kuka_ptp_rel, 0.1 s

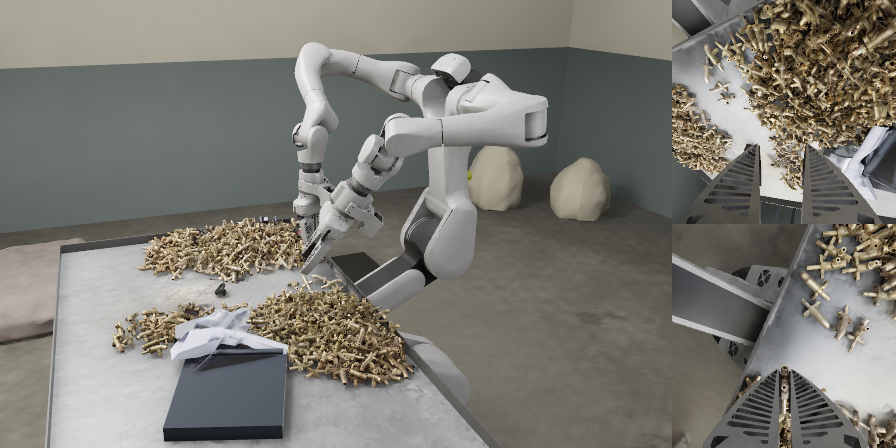R joints 25 -23 -121 -116 48 -51 42, 403 -33 67, 0 0 -100, 91 41 0, 11. L joints -51 87 140 -114 70 -52 -7, 517 268 167, 41 -38 -83, 32 91 -25, 56. Camera 963 1684 804, -32 -88 -34, -94 35 0

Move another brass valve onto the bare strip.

R: PTP_REL {A1 -2.45, A2 3.28, A3 2.69, A4 6.47, A5 -0.34, A6 -2.16, A7 2.13}
R: GRIP(0.0)
L: GRIP(56.3)
